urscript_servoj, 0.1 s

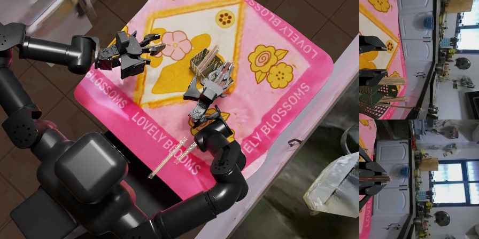R joints -98 -20 144 -99 -90 -56 -66, 607 -44 265, 98 17 6, 17 -98 -4, 9. L joints -100 78 -129 -127 82 -13 27, 519 210 237, 90 -37 -21, -37 -93 4, 36. Camera 196 -193 1473, 12 12 -99, 68 -74 0
servoj([-1.7160, -0.3467, 2.5128, -1.7275, -1.5715, -0.9769, -1.1497]) # right
rq_move(232) # right
servoj([-1.7445, 1.3613, -2.2428, -2.2187, 1.4340, -0.2257, 0.4696]) # left
rq_move(168) # left

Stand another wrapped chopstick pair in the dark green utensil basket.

servoj([-1.6275, -0.3180, 2.5280, -1.6591, -1.5282, -1.0147, -1.1714]) # right
rq_move(255) # right
